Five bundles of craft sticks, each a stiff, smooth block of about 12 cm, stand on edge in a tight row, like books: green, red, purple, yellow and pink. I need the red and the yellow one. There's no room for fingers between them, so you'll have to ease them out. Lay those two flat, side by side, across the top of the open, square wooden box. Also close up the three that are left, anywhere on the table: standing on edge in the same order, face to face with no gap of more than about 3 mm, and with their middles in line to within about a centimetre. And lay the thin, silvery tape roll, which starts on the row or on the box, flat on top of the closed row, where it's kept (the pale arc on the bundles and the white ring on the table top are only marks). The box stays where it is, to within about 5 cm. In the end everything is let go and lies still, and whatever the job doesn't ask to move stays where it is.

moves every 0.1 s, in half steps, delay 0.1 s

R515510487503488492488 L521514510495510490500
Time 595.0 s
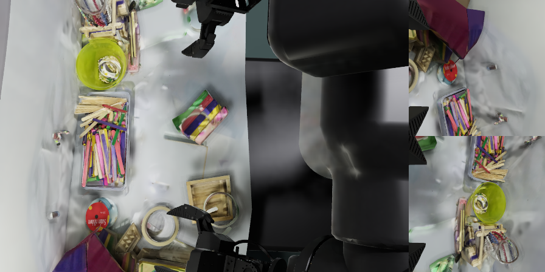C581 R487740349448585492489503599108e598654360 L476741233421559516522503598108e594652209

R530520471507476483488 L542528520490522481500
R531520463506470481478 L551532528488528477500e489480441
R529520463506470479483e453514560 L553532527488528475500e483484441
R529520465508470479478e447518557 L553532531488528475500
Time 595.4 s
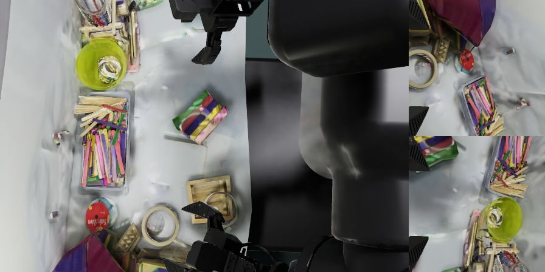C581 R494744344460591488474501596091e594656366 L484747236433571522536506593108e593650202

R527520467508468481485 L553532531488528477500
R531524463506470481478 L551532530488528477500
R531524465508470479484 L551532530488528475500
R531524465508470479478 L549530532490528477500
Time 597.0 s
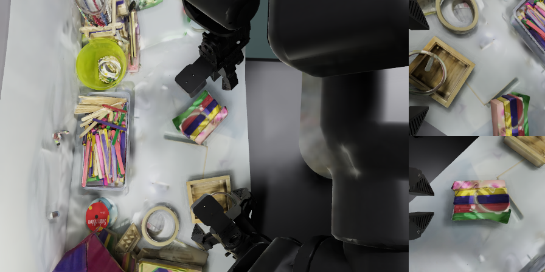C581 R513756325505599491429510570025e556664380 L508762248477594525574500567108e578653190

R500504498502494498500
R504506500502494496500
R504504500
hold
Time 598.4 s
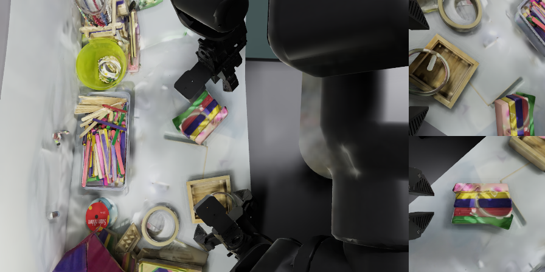C581 R513758325508599492426511567025e551664381 L510767247477594525574500567108e578654191

L510542501
L501544506
L497534506
L498524504
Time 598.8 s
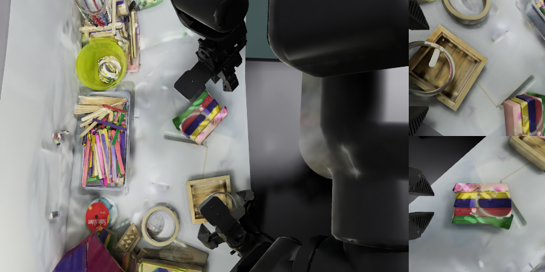C581 R513758325508599492426511567025e551664381 L512775247478594525574500567108e576657193

L498514504
L498508504
L498502504500500500464
L500500504500500500464
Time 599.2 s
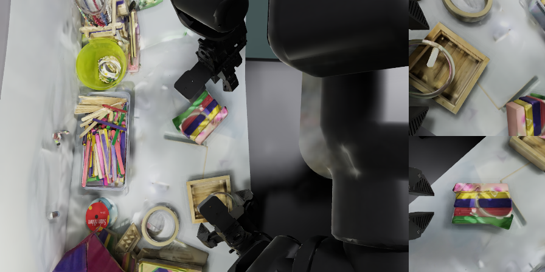C581 R513758325508599492426511567025e551664381 L511778248478594525574500567106e575658195

L500500504500500500469
L500500504500500500483
L500500504500500500487
L500500502500500500487
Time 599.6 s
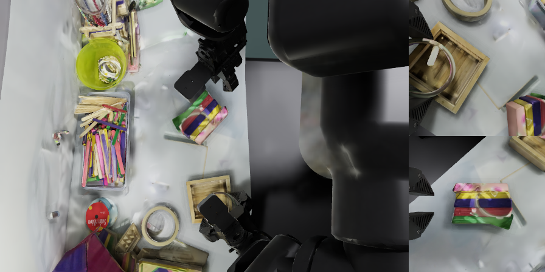C581 R513758325508599492426511567025e551664381 L511778248478594525575500567086e575658195

L500500502500500500487
L502486500
L502472498
L503442494
L505420488
L503444494
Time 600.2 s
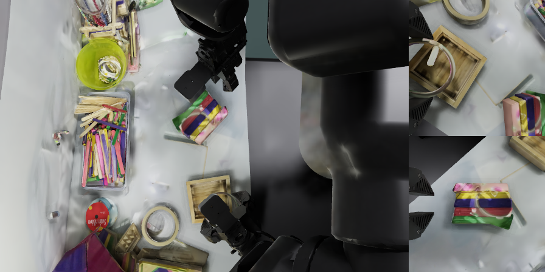C581 R513758325508599492426511567025e551664381 L512770247478594525575500567086e577655192

L500480496
hold
hold
hold
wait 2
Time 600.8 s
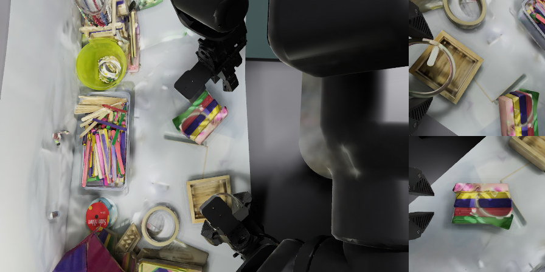C581 R513758325508599492426511567025e551664381 L513765247478594525575500567086e579652190

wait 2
R502520496 L500486474
R503542492500498500500 L497472448
R506532495 L494480456
R504526498 L496486454
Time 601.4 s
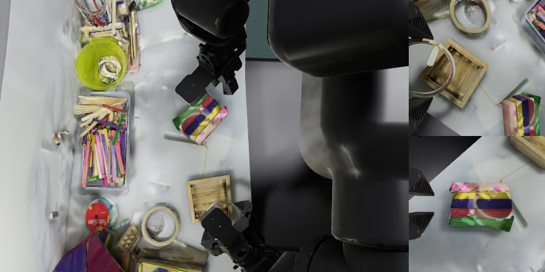C581 R514762324508599492426511566025e550665381 L512762241478594525575500567086e580648186

R499530494 L499488444
R503534494500498500500e476498502 L495488422
R503522492e474496504 L499492448
R498526502 L499498446
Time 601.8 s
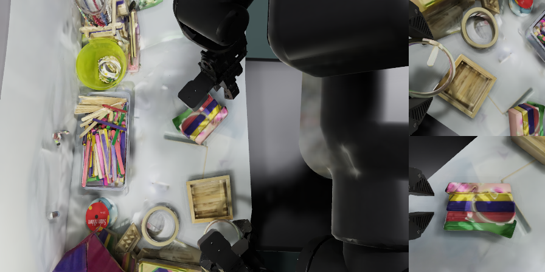C581 R515768322508599492426511566025e547665381 L512760230478594525575500567086e580643181

R494534499 L500500438
R498524498 L499504444
R497514492 L502502476
R495514490
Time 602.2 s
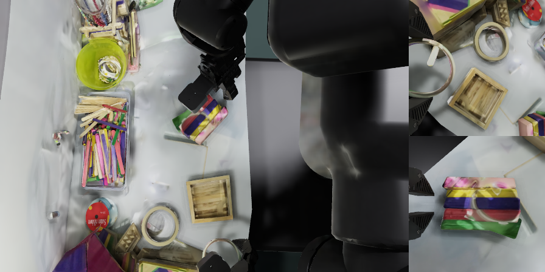C581 R514773323508599493425511566025e544665380 L511759221478594525575500567086e580639178

R493510485
R488502481
R482498478e475504486
R482500478e472502484
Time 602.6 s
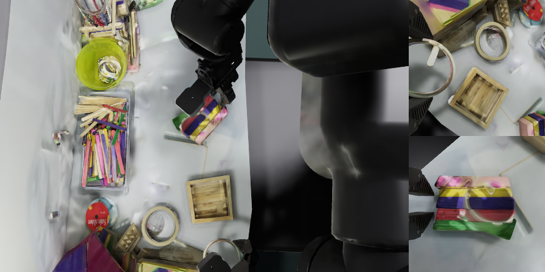C581 R513775321508599493425511566025e542665378 L512759220478594525574500567086e580639178

R473500472
R473498464
R473498464
R473500466
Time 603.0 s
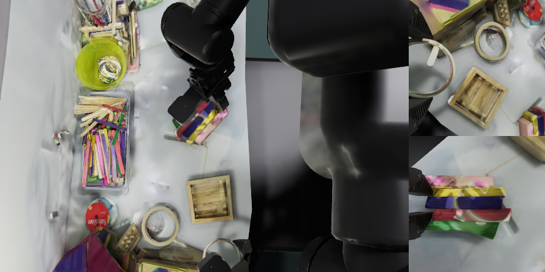C581 R508775316508599493425511566025e538666374 L512759220478594525575500567086e580639178

R473500466
R473498464
R473498464
R473498466e463498473
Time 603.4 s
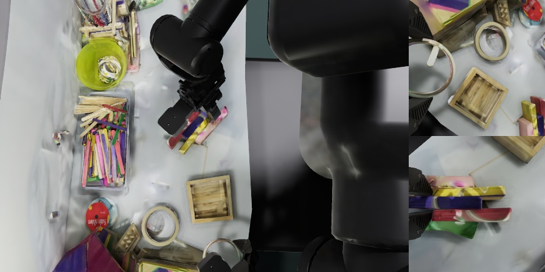C581 R503775310508599493425511566025e533667368 L512759220478594525575500567086e580639178

R480498476e466496483
R483498486
R493490493
R502480496
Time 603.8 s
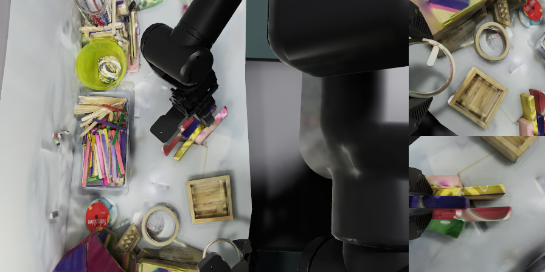C581 R499775306508599493425511566025e529667365 L512759220478594525575500567086e580639178

R497466492
R495458488
R485470471489500513500e500494524
R480486454480502524500e514492543
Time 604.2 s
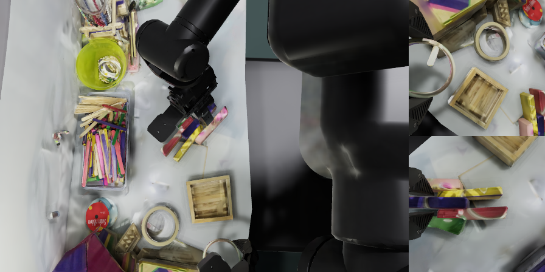C581 R498768304506599492425510566025e530667366 L512759220478594525575500567086e580639178

R485496465478500526500
R484494461478500528500
R500498476487500515500
R504498476489500511500
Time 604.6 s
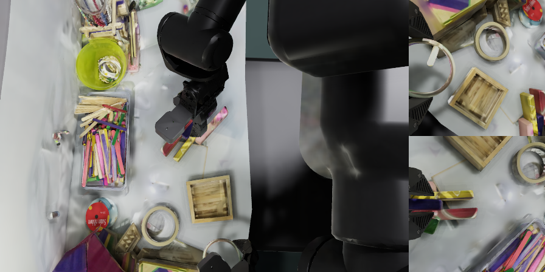C581 R493767297487597478425505566025e533665374 L512759220478594525575500567086e580639178

R490496473486500517500
R496498474486500517500
R505500486493500509500
R505498486492500505500
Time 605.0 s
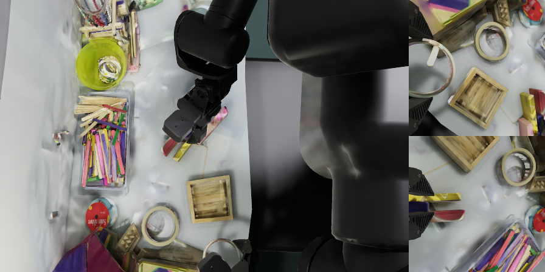C581 R491766293476593470425502566025e537665377 L512759220478594525575500567086e580639178

R496496482491500509500
R499498486493500509500
R505502488494498505500
R501502490495500507500
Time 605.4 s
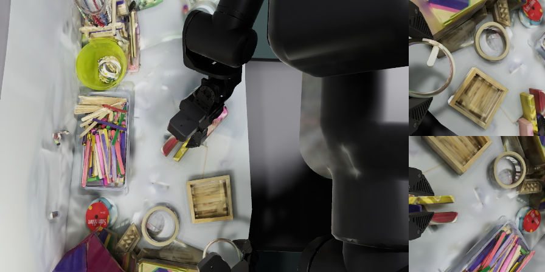C581 R490766290471589465425501566025e539665378 L512759220478594525575500567086e580639178

R499500490495500507500
R503502492494500505500
R501500494
R504502498
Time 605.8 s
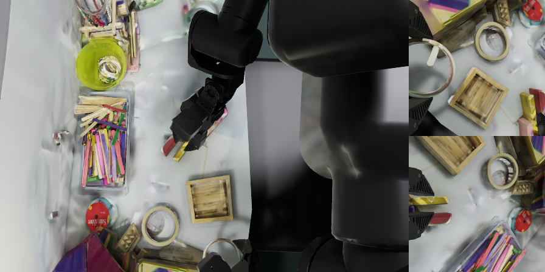C581 R489765288467587462425500566025e540665378 L512759220478594525575500567086e580639178

R504500498
R504500498
R504500498
R504500498
R502500498
hold
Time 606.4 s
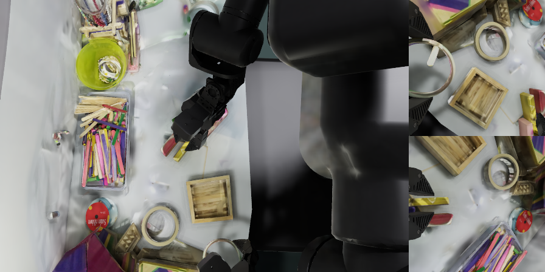C581 R489766288467587462425501566025e540665378 L512759220478594525575500567086e580639178

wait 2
R497510490500494502500
R497522484500486502500
R495528488500490500500
R492528499
R496522500
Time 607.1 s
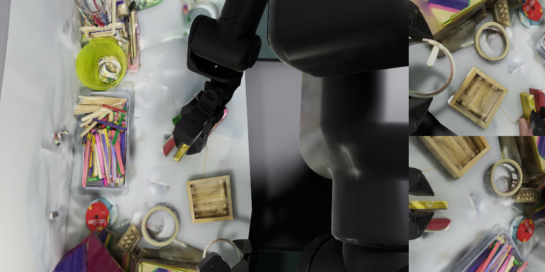C581 R489770286470586460421501561025e539666376 L512759220478594525575500567086e580639178

R498516500
R498510498
R498506498
R498502498500500500480
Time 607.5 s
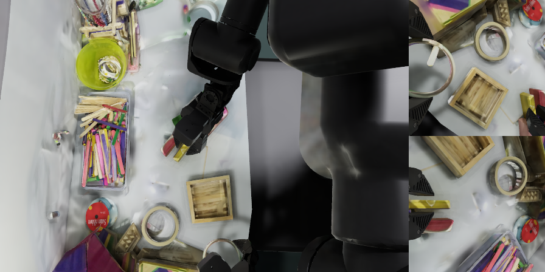C581 R489773286470587460421500561025e539666374 L512759220478594525575500567086e580639178

R498500498500500500480
R498500498500500502486
R498500500500500502493
R498500500500500500493
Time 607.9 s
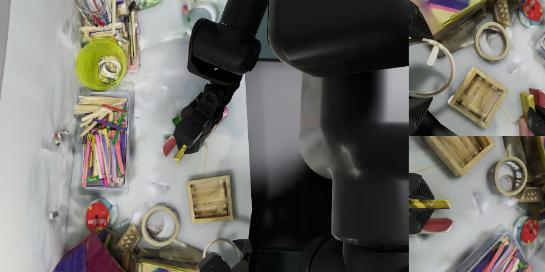C581 R489773286469586460421500561013e538666374 L512759220478594525575500567086e580639178

R498500500500500500493
R494492497
R489484491
R478466478
R471452466
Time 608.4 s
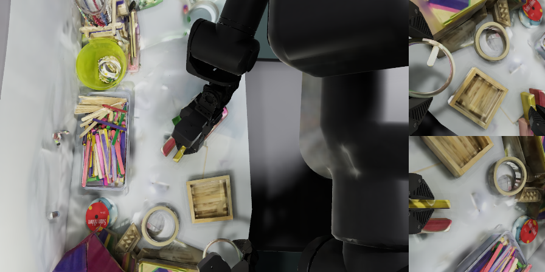C581 R489772286470587461421500561013e538666374 L512759220478594525575500567086e580639178

R464434459
R466426459
R475452472
R489480487e503504494
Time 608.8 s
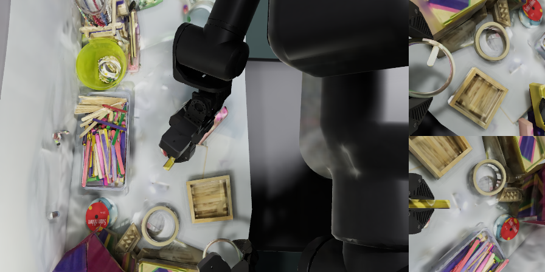C581 R483761279470587460421500561013e534666372 L512759220478594525575500567086e580639178

Re508502497
R502498498
R502498496
R502498496
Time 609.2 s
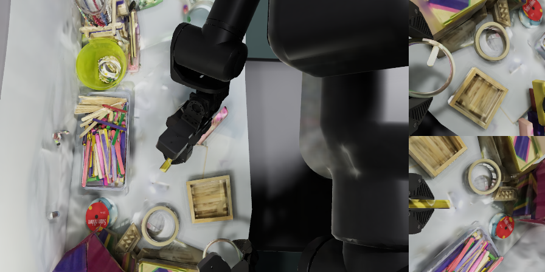C581 R482759278469587460421500561013e535666372 L512759220478594525575500567086e580639178

hold
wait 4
R509500487503492512490
R518502474506482522490
R533504465506476524490
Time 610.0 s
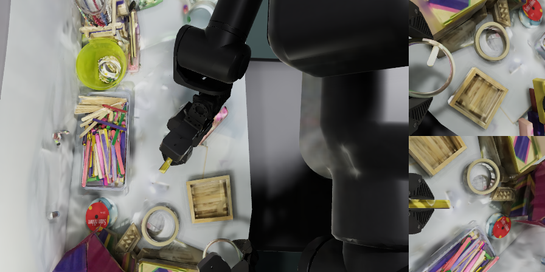C581 R483759277466585460419494558013e535667371 L512759220478594525575500567086e580639178

R529504467506476526490
R525504470508476525490
R527504469508476525490
R525504468506478526490
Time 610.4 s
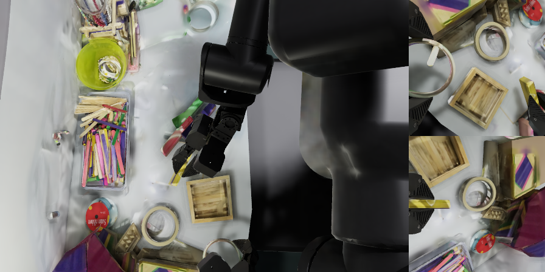C581 R488759270457580458413476543013e535668369 L512759220478594525575500567086e580639178

R526506472508478525490
R525506470508476525490
R525504470506476528490
R524506472506478528490
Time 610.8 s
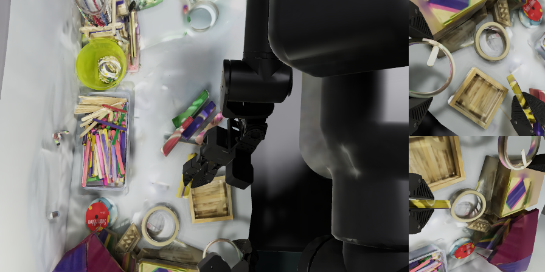C581 R493760263450573454413458527013e535669365 L512759220478594525575500567086e580639178

R526508472508478525490
R525504468508476525490
R525504470508476525490
R524506472508476527490e509506471
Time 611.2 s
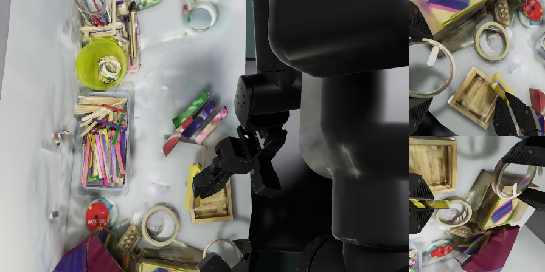C581 R499760256445566448420441511013e535670359 L512759220478594525575500567086e580639178

R522506472508478527490e513506471
R530508471508478525490
R529506469508476525490
R511524485505486516490
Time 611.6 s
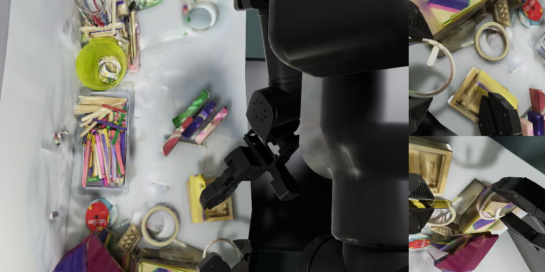C581 R504761250442557442432426495013e536671353 L512759220478594525575500567086e580639178

R492538497503496506490
R484536505
R490526503
R494518503e517502490
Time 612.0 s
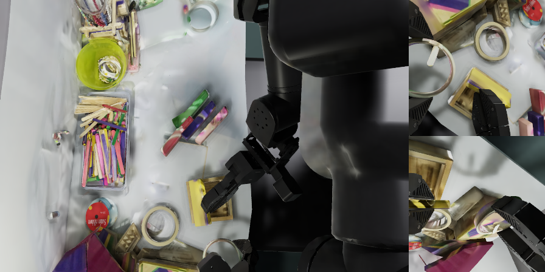C581 R503766248442556441436424491013e537671347 L512759220478594525575500567086e580639178

R496512502e518502494
R499510506500502498514
R498504504500500500506
R498502502500500500518
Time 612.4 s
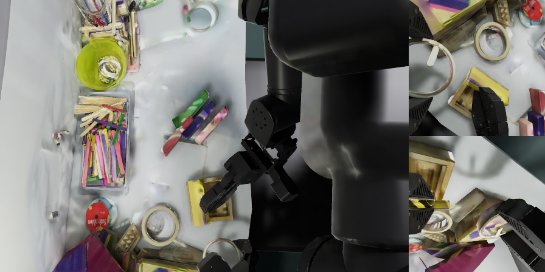C581 R503768248442556441436424491017e539671346 L512759220478594525575500567086e580639178

R498502502502500500514
R498504502502500500524
R498504502500500502518
R506504501500500502514e516502501
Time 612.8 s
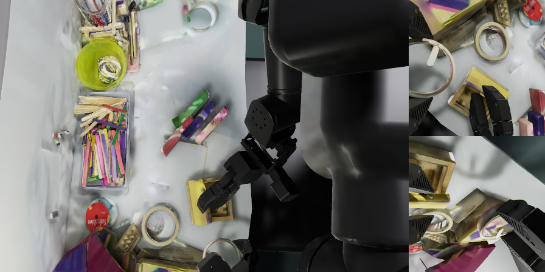C581 R502769248442556441436424491039e540671346 L512759220478594525575500567086e580639178

R516502503500500500506
R525500506
R525496508
R525474506
